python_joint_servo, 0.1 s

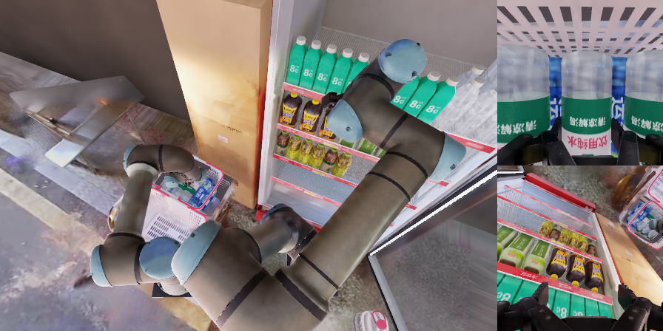R joints 45 -127 110 -95 -71 -40, 370 -287 430, 48 0 -88, 0 100 0, 87. L joints 93 10 60 -160 -91 35, 643 401 -532, 1 0 -100, 51 86 1, 60. Camera -189 -9 1009, 53 -1 -85, 0 -100 0
right.servo_j([0.793, -2.225, 1.923, -1.656, -1.239, -0.698])
right.gripper.move(0.087)
left.servo_j([1.625, 0.167, 1.052, -2.801, -1.580, 0.607])
left.gripper.move(0.060)

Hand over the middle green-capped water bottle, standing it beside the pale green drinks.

left.servo_j([1.625, 0.144, 1.080, -2.803, -1.580, 0.607])
left.gripper.move(0.021)
